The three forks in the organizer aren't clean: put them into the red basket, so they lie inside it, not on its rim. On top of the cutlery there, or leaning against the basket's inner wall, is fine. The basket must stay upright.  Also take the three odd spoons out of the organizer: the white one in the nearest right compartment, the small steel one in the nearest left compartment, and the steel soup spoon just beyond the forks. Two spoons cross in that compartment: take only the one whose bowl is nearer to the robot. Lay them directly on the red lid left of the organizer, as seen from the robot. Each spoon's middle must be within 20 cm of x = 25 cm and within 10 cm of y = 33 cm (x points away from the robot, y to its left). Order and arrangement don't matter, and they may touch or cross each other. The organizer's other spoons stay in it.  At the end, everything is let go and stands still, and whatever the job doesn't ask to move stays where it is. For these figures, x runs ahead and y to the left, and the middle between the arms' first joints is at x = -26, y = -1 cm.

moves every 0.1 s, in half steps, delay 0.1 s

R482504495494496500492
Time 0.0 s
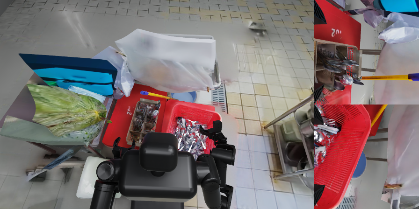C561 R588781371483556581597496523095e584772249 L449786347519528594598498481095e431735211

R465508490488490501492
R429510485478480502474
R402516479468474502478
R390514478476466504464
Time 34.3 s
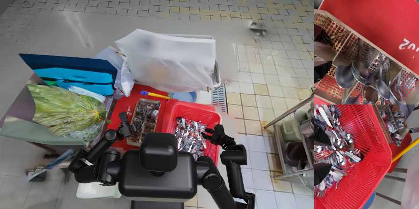C561 R584786356455567559579500561031e603755238 L458806363510596527589479541027e391758289

L476564476459462513500e489456579
L491536493483482509500
L502514496492494503500
L502506496
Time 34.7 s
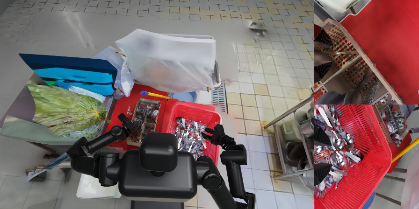C561 R584786356455567559579500561031e603755238 L455817358501600502577498564027e388750303

hold
hold
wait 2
L500510500
L500520500
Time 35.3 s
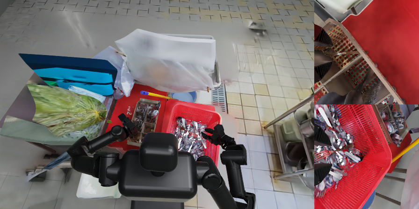C561 R584786356455567559579500561031e603755238 L455817358501600502577498564027e388750304

L502544502502498500500
L504564500e505502508
L504576494e507502512
L496576498
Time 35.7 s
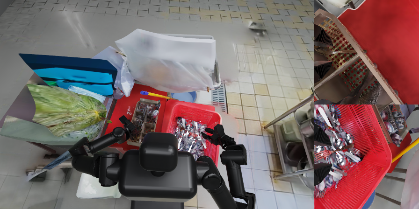C561 R584786356455567559579500561031e603755238 L455829359501600503576497565027e389752304

L498570498
L500564496
L502550498
L502540498
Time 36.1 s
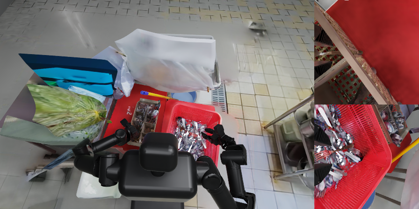C561 R584786356455567559579500561031e603755238 L455841359501600503576498565026e391754305

L502526498
L500518498
L502510500
L502504502e501496508
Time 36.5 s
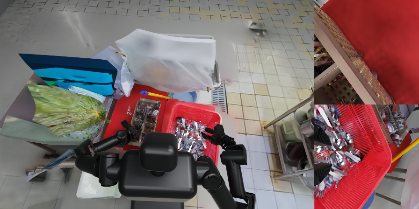C561 R584786356455567559579500561031e603755238 L455846359500600502576498565026e393755305

L504500502500500498474e499494508
L502500502500500500474
L500500502500500500483
L500500500500500500493
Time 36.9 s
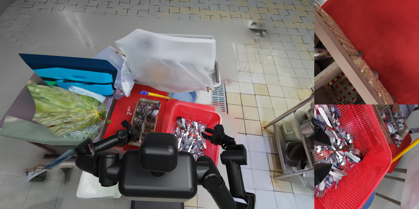C561 R584786356455567559579500561031e603755238 L455846359501600502576498565008e393755306

L498500500500500500493
L500500500500500500493
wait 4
L500492500
L500484500
L500468502500500498493
L500454502
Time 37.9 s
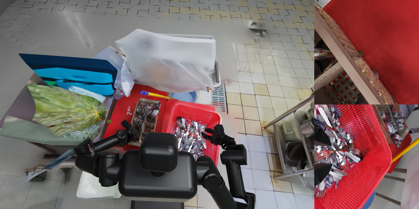C561 R584786356455567559579500561031e603755238 L455844358501600502576498565008e392754306

L500440504498500498493
L502432504498500496493
L502424506
L500420504e477460510
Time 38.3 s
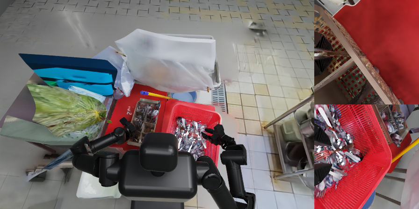C561 R584786356455567559579500561031e603755238 L455832358503600499576498565008e389750306

L502418506506500498493e477458510
L500418506508500499493
L500436502
L502454504504502500493
